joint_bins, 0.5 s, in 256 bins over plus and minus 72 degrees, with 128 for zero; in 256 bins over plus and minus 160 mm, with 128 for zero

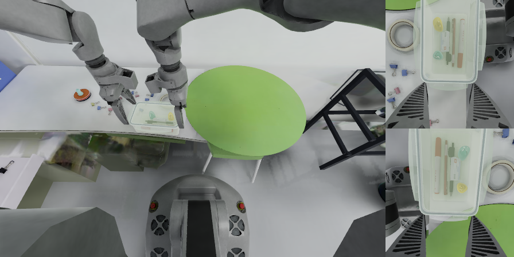R joints 49 10 -114 -70 71 -72 35, 448 68 81, -1 -10 -99, 100 -8 0, 101. L joints -69 60 143 -107 -29 27 -53, 468 300 79, -1 -7 -100, -100 8 0, 101. Base. Head 0 57. Camera 45 25 607, 54 0 -84, 0 -100 0

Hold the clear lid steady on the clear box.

135 123 131 126 152 124 115 216 121 133 129 127 128 124 121 214 128 128 128 128 128
